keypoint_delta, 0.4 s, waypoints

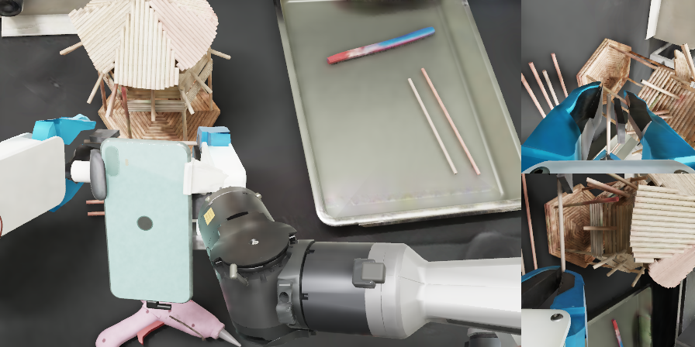R 3 591 304, -17 67 73, -3 -74 67, 3. L -122 597 305, 28 67 69, -3 -71 70, 3. Camera 697, 10 90 42, 99 -11 0

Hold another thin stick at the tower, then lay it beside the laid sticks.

R500501504498497503499503497 L501498501498501498499495505
